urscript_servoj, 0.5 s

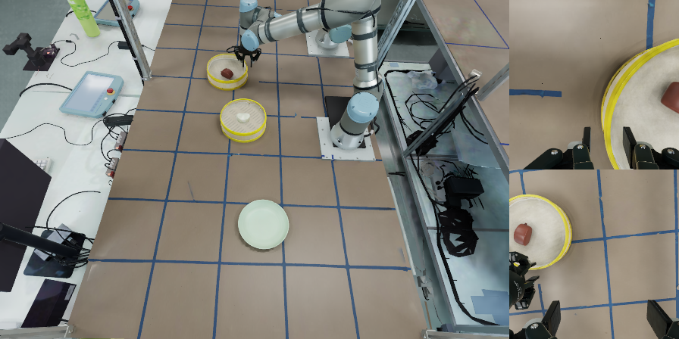R joints 92 -90 89 -91 -90 7, 496 -223 339, 0 0 -100, -9 -100 0, 89. L joints -117 -116 -97 -57 90 -118, 485 -33 87, 0 0 -100, 100 2 0, 37. Camera 469 1130 1012, -3 -49 -87, -100 -2 5
servoj([1.6054, -1.5656, 1.5575, -1.5819, -1.5662, 0.1199]) # right
rq_move(0) # right
servoj([-2.0481, -2.0246, -1.6886, -0.9883, 1.5660, -2.0646]) # left
rq_move(151) # left

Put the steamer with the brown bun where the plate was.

servoj([-2.0468, -2.0378, -1.6895, -0.9748, 1.5659, -2.0467]) # left
rq_move(152) # left
